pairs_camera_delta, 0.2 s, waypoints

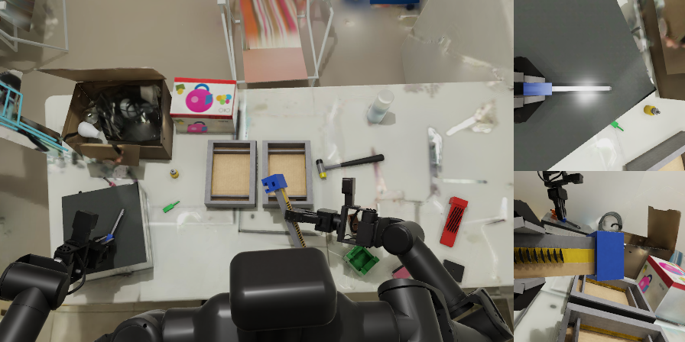R 100 121 1153, -92 -14 38, 38 0 92, 50. L -428 205 1163, 15 -11 98, 95 29 -12, 14. Camera 1308, -1 -33 -94

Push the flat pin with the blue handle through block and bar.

R: position x=+0 y=+0 z=+0 rotation rx=+0.0 ry=-0.1 rz=+0.0 grip=-41 | L: position x=-1 y=-13 z=-41 rotation rx=-0.2 ry=-0.1 rz=-0.3 grip=-14
